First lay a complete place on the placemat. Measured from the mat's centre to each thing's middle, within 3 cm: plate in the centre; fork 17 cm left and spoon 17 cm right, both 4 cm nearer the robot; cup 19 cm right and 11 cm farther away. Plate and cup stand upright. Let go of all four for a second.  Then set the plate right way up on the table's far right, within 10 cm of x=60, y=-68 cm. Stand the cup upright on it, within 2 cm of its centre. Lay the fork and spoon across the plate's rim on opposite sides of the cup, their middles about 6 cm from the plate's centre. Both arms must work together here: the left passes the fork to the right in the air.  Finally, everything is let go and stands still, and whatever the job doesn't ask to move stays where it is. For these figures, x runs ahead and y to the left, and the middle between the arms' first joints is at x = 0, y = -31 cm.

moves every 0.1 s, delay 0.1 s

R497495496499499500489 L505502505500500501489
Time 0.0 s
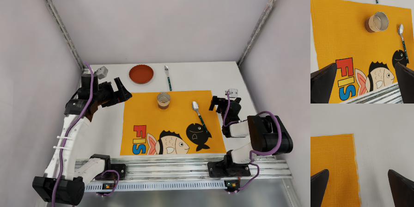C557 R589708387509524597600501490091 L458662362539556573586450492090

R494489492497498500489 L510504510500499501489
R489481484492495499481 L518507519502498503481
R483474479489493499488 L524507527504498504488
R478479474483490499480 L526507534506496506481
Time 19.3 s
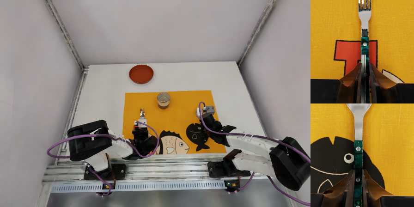C557 R562726350497576565600499505013 L476725348496541591600501504013

R500499500501500500524 L500500500499500501524
R500499500501500500524 L500500500499500501524
R500499500501500500522 L500500500499500501522
hold
hold
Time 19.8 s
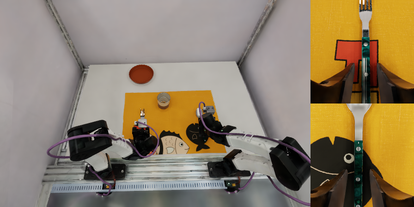C557 R562726350498576565600499505035 L476725348495541591600502504035

hold
L502499501
R500493500 L502491501
R500486499 L502485501
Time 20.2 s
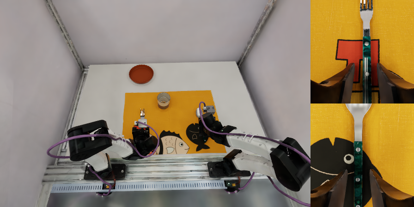C557 R562726350498575566600499505035 L476726348495542591600504504035

R500473500 L502473501
R499463501 L501465501
R491462506499495500511 L497467510497497496500
R484469508498491499511 L493473519493493494500
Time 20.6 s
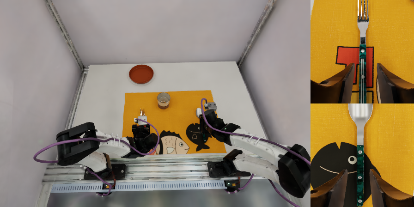C557 R561717352496573569600502504037 L478717349496540592600499505035

R476482511497486497520 L489485529489490491500
R469489515497482497513 L491494533487490489500
R463494519498480498520 L495500534486492486500
R459492524501480500512 L499502534486493483500
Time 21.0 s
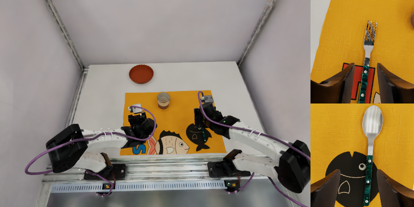C557 R555710357492573568599500512059 L473709359487546588598490520035

R454489529503479502519 L502505535486493482495
R452488531505479503512 L504506535486493481495
R451488532506479504520 L506506536487493480495
R450489532506479504512 L506506536487493480500
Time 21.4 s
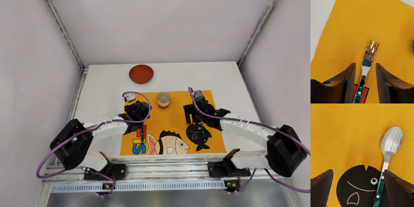C557 R545709364483574565597499526080 L470708372483557581591478534031

R450489532506478504509 L505506536487492480500
R449488532506478504500 L505506536487492479500
R450488532506478504500 L504506536488491479500
R450488531506478504500 L504507536488491479500
